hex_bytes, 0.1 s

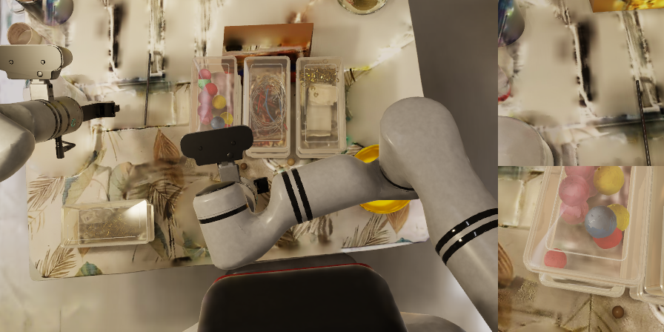R -83 801 97, -4 97 23, 99 0 16, 29. L -338 763 239, 2 93 38, 100 0 -5, 19. Camera 866, -9 98 16, 100 9 0

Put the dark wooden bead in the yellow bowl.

80C80380D7FD803808887800800800800800800B1E
